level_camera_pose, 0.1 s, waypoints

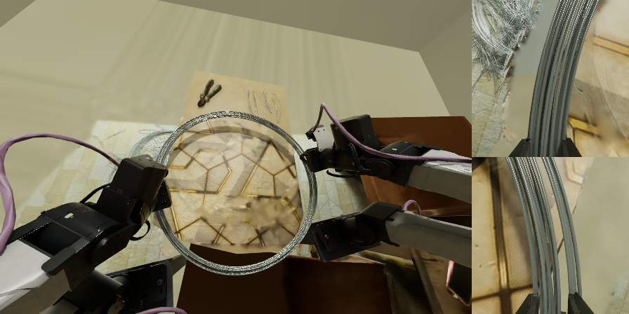R 288 442 249, -17 86 48, 95 1 32, 16. L -179 437 120, -15 84 51, 95 -2 31, 16. Camera 504, 9 88 47, 99 -11 0
R572610312483586548595501532016 L455609280485584551595498531016

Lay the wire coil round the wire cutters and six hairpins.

R571605316482581556596501529000 L456605283485582556596497529000
